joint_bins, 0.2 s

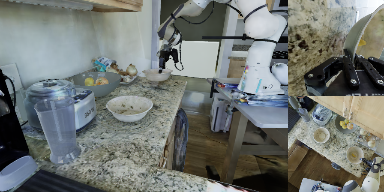R joints -56 41 12 -103 38 114 -52, 490 -286 73, 23 69 -69, 23 65 72, 11. Camera 588 945 384, 1 -93 -37, -100 -2 0

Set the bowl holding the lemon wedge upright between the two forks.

137 121 135 114 138 142 131 32
